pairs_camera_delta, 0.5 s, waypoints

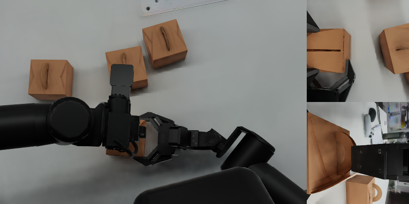R -50 96 1005, -95 0 32, 6 -98 17, 93. L -69 74 912, 0 18 98, 100 4 -1, 59. Camera 1050, 0 -17 -98

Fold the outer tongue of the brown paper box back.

R: position x=+0 y=+0 z=+0 grip=-5 | L: position x=-1 y=+13 z=+10 rotation rx=+0.2 ry=+0.1 rz=+0.0 grip=-7
